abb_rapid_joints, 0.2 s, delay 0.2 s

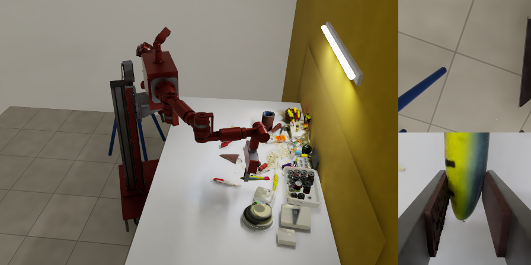R joints 1 15 -1 -71 91 96 10, 370 -668 89, -10 2 -99, -25 -97 1, 21. L joints -52 -18 166 -121 44 55 -114, 103 479 -217, 18 0 -98, 0 -100 0, 94. Torso joints 550. Base. Head -24 39. Camera -166 -1891 1259, 19 80 -56, 97 -23 0
T_ROB_R: MoveAbsJ [0.8,15.2,-0.6,-70.9,90.7,96.2,10.4], vmax, fine, tool0;
T_ROB_R: g_MoveTo 21.3;
T_ROB_L: MoveAbsJ [-51.9,-17.8,165.5,-121.1,43.8,54.6,-114.0], vmax, fine, tool0;
T_ROB_L: g_MoveTo 94.0;
Set_torso [549.6];
Set_base [0.0,0.0,0.0];
Set_head [-24.0,38.8];

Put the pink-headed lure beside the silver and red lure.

T_ROB_R: MoveAbsJ [0.4,5.0,-3.7,-82.7,90.7,91.8,18.7], vmax, fine, tool0;
T_ROB_R: g_MoveTo 10.4;
Set_base [0.0,0.0,0.3];
Set_head [-24.0,38.7];
